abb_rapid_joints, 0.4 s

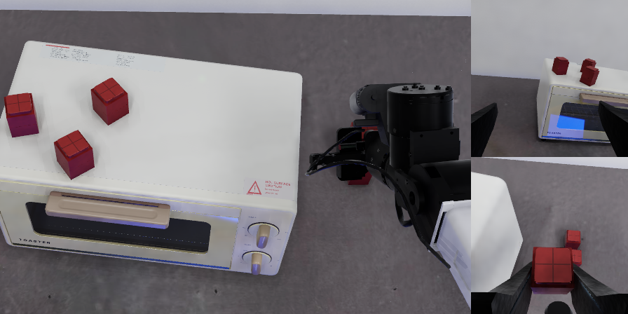R joints 6 98 85 -27 1 1, 496 -253 204, 72 6 -69, 8 -100 0, 31. L joints 2 16 23 -7 14 -11, 244 265 273, 97 -23 -4, -22 -95 20, 93. Camera -2 -6 921, 55 -10 -83, -5 -99 9
T_ROB_R: MoveAbsJ [5.5,97.7,84.6,-26.9,0.8,1.4], vmax, fine, tool0;
T_ROB_R: g_MoveTo 30.7;
T_ROB_L: MoveAbsJ [1.7,16.3,22.6,-7.2,14.0,-11.1], vmax, fine, tool0;
T_ROB_L: g_MoveTo 93.2;

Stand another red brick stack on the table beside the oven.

T_ROB_R: MoveAbsJ [1.4,101.5,77.6,-15.6,-0.8,0.1], vmax, fine, tool0;
T_ROB_R: g_MoveTo 0.0;
